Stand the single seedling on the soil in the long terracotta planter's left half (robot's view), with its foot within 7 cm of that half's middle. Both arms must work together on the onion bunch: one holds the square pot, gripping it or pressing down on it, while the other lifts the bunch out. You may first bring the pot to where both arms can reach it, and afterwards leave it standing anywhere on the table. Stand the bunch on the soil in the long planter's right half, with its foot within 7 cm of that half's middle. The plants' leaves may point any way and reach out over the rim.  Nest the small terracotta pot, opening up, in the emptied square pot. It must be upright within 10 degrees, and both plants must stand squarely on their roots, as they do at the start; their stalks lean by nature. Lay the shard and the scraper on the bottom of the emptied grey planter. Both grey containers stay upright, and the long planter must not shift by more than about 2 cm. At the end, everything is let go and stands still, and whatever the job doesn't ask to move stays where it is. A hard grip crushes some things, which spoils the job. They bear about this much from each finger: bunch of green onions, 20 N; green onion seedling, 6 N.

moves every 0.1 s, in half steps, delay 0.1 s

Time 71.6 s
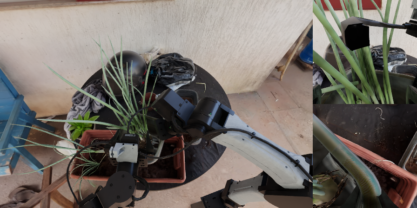C555 R510629313467587537589515542015 L487613301503508600600500497088

L505502540
L507506530
L507506524
L507504520
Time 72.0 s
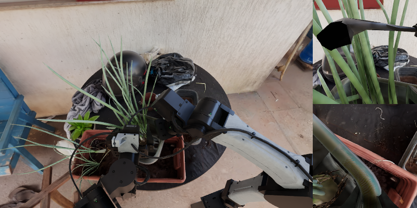C555 R510629313467587537589515542014 L487613308503509600600500497088

L506504520
L506504518
L506504518
L506504518
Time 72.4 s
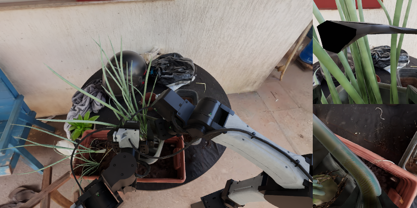C555 R510629313467587537589515542014 L487614311503509600600500497088

L505504515
L504504509
L505502503
L504502501
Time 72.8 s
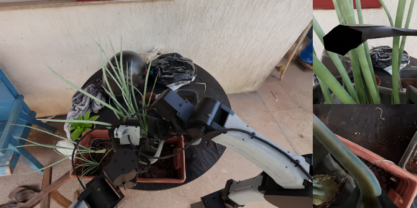C555 R510629313467587537589515542014 L487614313503509600600501497088

L504502501
L502504500
hold
hold
L500502500500500500493
L500502500500498500493
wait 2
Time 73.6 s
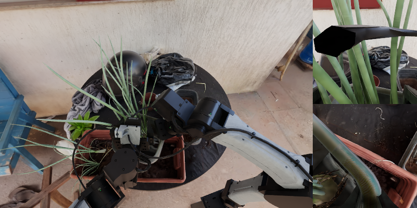C555 R510629313467587537589515542014 L488614314504509600600500496082

hold
hold
L500500498500500500492
L500500500500500500492
hold
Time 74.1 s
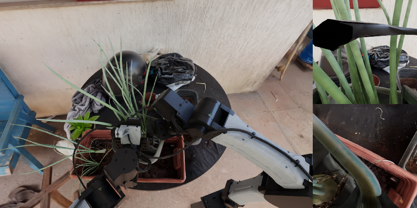C555 R510629313467587537589515542014 L488614314504509600600501496078

hold
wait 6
L498478500
L494458499
L490434500
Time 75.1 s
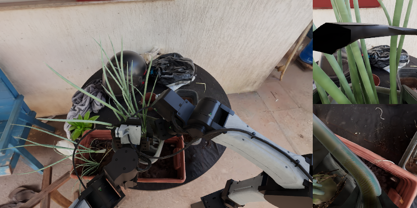C555 R510629313467587537589515542014 L488614314504510599600502496077

L487418501
L482404500505500495500
L475394500505500495500
L473390500505500497500
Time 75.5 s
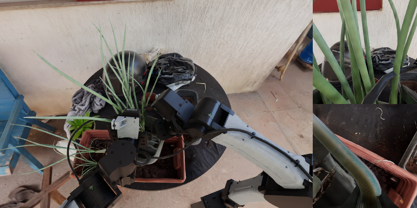C555 R510629313467587537589515542014 L487603314503511599600502496075

L473386500505500497500
L479390503
L483398504
L486414505
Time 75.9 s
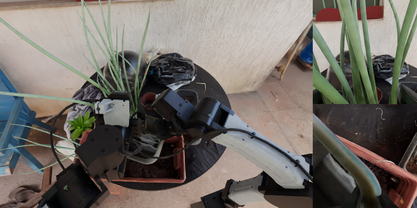C555 R510629313467587537589516542014 L483585314503510599600502497075

L487430503
L491458502
L495484503
L499504506
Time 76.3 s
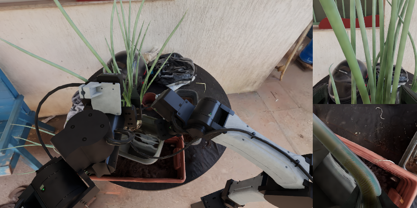C555 R510629313467587537589515542015 L482573314503508600600500497075

L500500500500500500500
L500500500
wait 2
L504500499500500500494
L506500499500500500494
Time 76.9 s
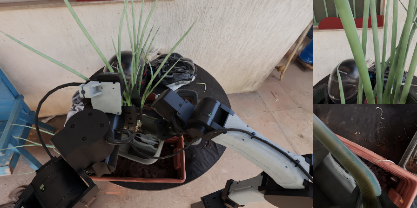C555 R510629313467587537589515542015 L482573314503508600600500497073

L510500500500500500491
L510500500500500500493
L506500499
L504500499
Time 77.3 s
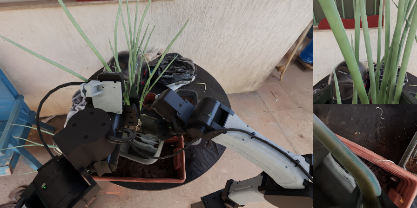C555 R510629313467587537589515542015 L482573314503508600600500497064

L505500497
L505500497
hold
hold
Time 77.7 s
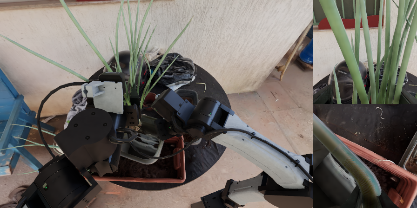C555 R510629313467587537589515542015 L483573314503508600600500497063

hold
hold
L500500500506500501500
L500500500512500503500
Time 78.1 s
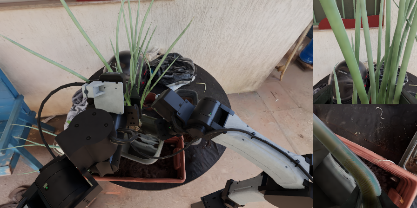C555 R510629313467587537589515542015 L483572314503507600600499497063

L499516498517500508500
L497526495518502512500
L492526492521504515500
L492522492525506516500
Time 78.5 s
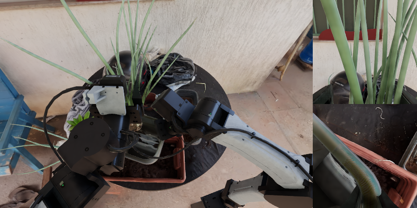C555 R510629313467587537589515542015 L484572315502493600600497497063

L495522495525512516500
L498526500525516516500
L497526505523522514500
L499524506520526511500
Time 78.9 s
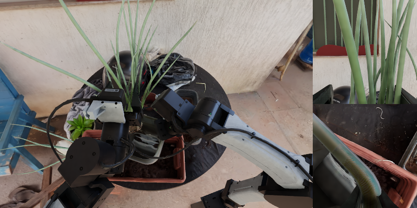C555 R510629313467587537589515543015 L484573315507475597600498493063

L503520505519532509500
L507516504518538504500
L508514502514540501500
L510516500509540498500
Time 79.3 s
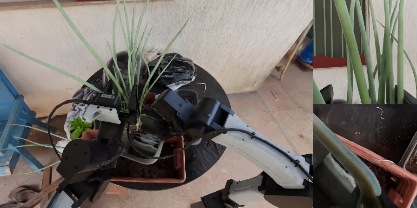C555 R510629313467587537589515543015 L483574317516465592598501483063

L513518499505538497500
L513520499502534499500
L510522500498524500500
L508526502496516501500
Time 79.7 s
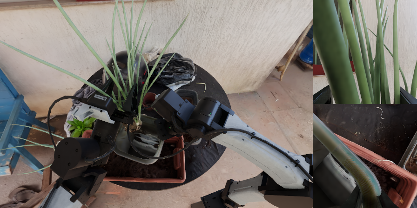C555 R510629313467587537589515543015 L484573317530458585594499466063

L503528503495510503500
L499528506495506503500
L496528507493504502500
L497520505
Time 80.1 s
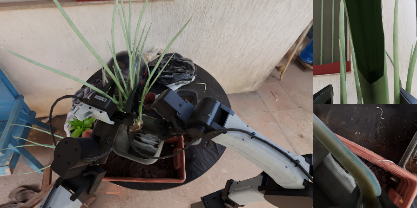C555 R510629313467587537589515543015 L485574317534458584592499462063

L498510501
L498506500
hold
hold
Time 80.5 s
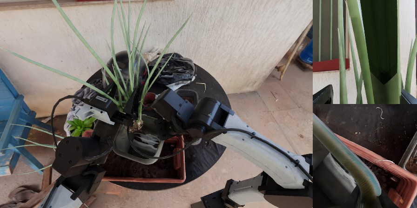C555 R510629313467587537589515543015 L485576318536460584592499461063

L497498497
L497496497
L497496497
L497494497
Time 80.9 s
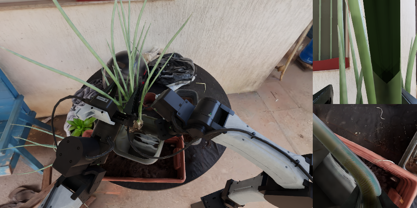C555 R510629313467587537589515543015 L485576318536460585592499461063

L497494497
L497494497
L499496498
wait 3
L502500500502500500494
L504500499502500500494
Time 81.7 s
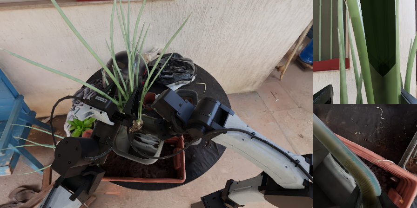C555 R510629313467587537589515543015 L485576317536460584592499461062

L504500499
L504500499
L504500499
L504500499
L504500499
L504502499
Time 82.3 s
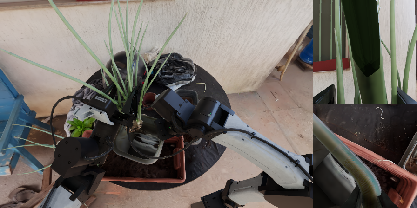C555 R510629313467587537589515543015 L485576317536460584592499461058

L504502499
L506504499
L506504499
L504504501
L501504502
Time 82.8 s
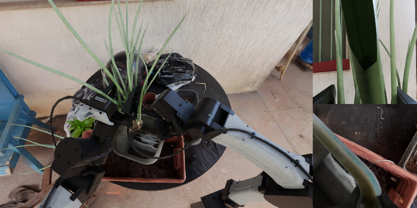C555 R510629313467587537589515543015 L485576317536459584592499461058

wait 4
L504502501498500500494
L506502499498500500494
L504502501
L504502501
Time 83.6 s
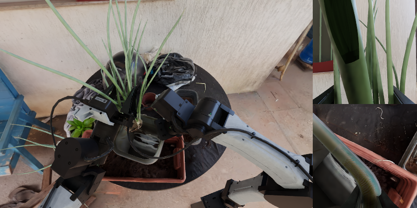C555 R510629313467587537589515543015 L485576317535459584592499461053

hold
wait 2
L504502501500500500494
L506500499500500502494
L506502499
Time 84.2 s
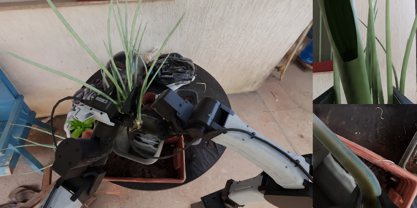C555 R510629313467587537589515543015 L485576317535459584592499461051

L504500501
hold
L502500500500500500507
L500480502
L500462502
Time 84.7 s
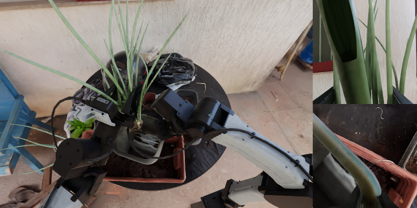C555 R510629313467587537589515543015 L486576317535460584592500461051

L485446505498498493500
L468432505499496485500
L448428504501494478500
L433432506501492471500
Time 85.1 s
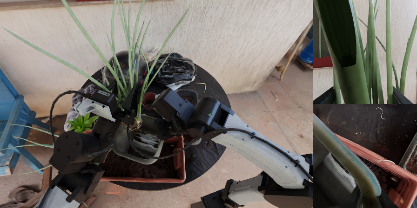C555 R510628313467587537589516543015 L485573318535465587592499462051

L439446506502492476500
L442446502502492476500
L445444499503494478500
L443442499503494478500
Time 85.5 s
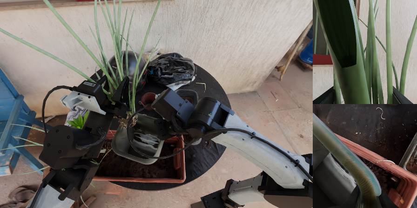C555 R510628313467587537589516543015 L479571321529466590594490466051

L450444494505494481500
L457444492507496481500
L459446490508496483500
L459446490508496483500
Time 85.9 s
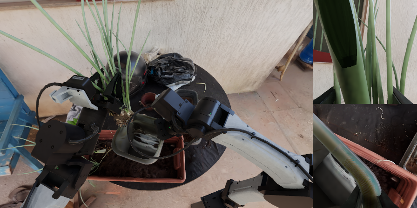C555 R510628313467587537589516543015 L474570323525467591594484469051

L461448491506496485500
L461448491506496485500
L460446488508496483500
L466450488510496486500
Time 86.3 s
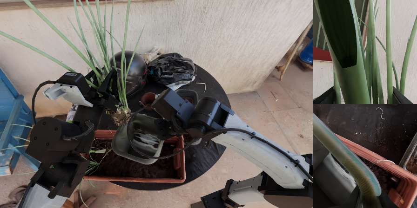C555 R510628313467587537589516543015 L472568323522468592594480471051

L472454487509498488500
L477454486509498490500
L477454486511498490500
L477454486510498492500
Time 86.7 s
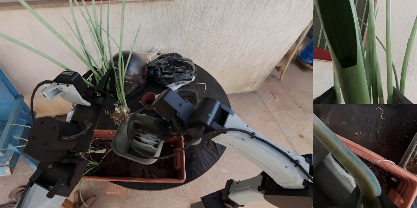C555 R510628313467587537589516543015 L471568324521468593593478472051

L477454486510498492500
L483460486510500494500
L490474489505500495500
L494486490
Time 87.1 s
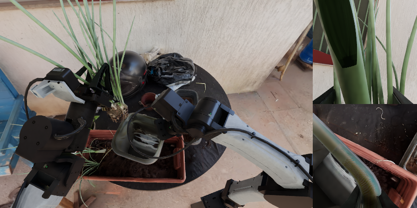C555 R510628313467587537589516543015 L468564323519465592593477472051

L496488491
L496492493
L497494495
L499496498
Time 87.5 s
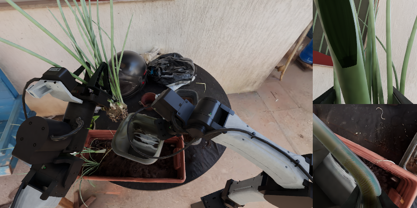C555 R510628313467587537589516543015 L468563323518464592593476472051

hold
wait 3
R529500507503500505490
R558498514506500508490
R580484519505500505490
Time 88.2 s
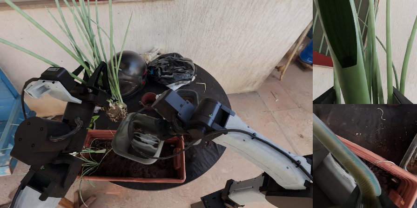C555 R511629314466586538589517542015 L468562322518464591593476472051

R583470522
R575472520500494498490
R569474521497492495490
R564464524499492498490
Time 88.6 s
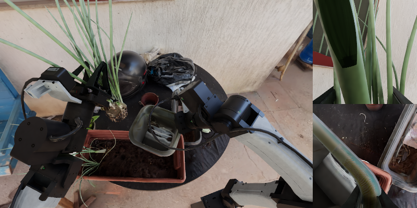C555 R526626318468585541591517537015 L468562322518464591593476472051

R564452526500492502490
R539464516501490502490
R538476521500488500490
R545488527498490500490
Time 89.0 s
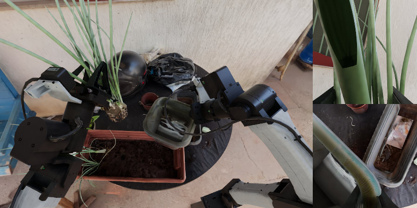C555 R538620323469586542592516534015 L468562322518464591593476472051

R561488537498492500490
R539492528498488500490
R537498527498486501490
R542504533498488501490
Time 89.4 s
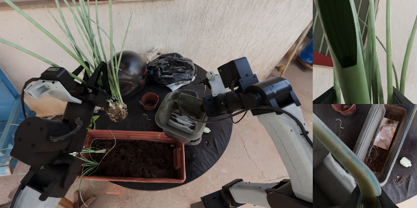C555 R548619328472586542593515532015 L468562322518464591593476472051

R556506540498490501490
R536504529498488501490
R534506531499486504490
R541508535499488504490
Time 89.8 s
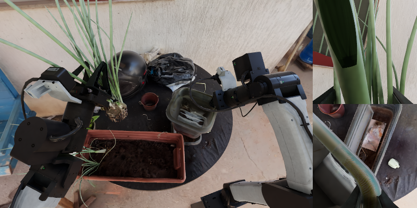C555 R558620334473587542594514530015 L468562322518464591593476472051

R553512544499490504490
R535510535499488504490
R533510535501488504490
R538510540502488507490
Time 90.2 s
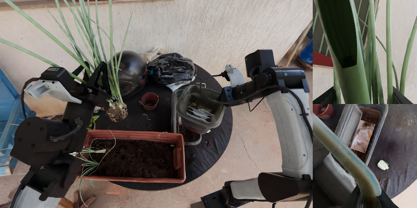C555 R568623340474588540595515529015 L468562322518464591593476472051

R552514549502490507490
R535512541502490507490
R533514541503488505490
R539514542505490505490
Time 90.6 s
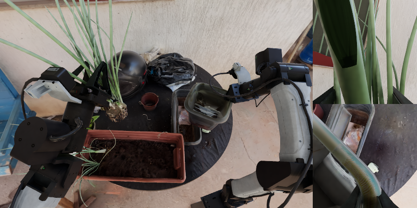C555 R577627346474588540595515528015 L468562322518464591593476472051

R553518552505492505490
R538516540502492507490
R536518539502490507490
R541518545504492507490
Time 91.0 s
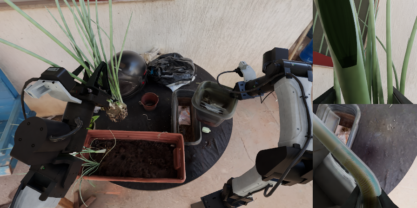C555 R586630352475588540595515527015 L468562322518464591593476472051

R553524552504494507490
R536522539502494507490
R534526537502492507490
R537528542504492507490
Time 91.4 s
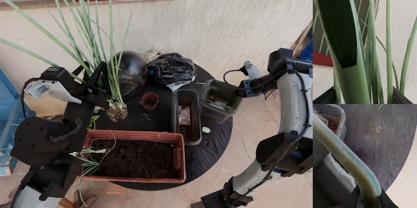C555 R594635358475588540595515526015 L468562322518464591593476472051

R552536549504496507490
R537532536502494507490
R531538532502494507490
R529544534504494507490
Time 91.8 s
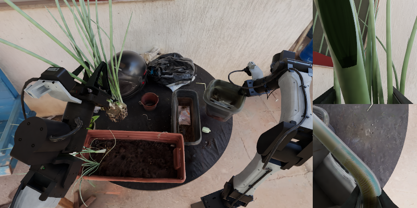C555 R603641364476588541596515525015 L468562322518464591593476472051

R537560536504498507490
R524558520498496510490
R516572510493496511490
R514582512495498511490
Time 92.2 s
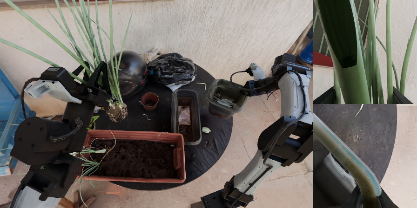C555 R609646369478587545596512524015 L468562322518464591593476472051

R516590512495498511490
R510576502493498513490
R502566500493498511490
R498558500498496510490
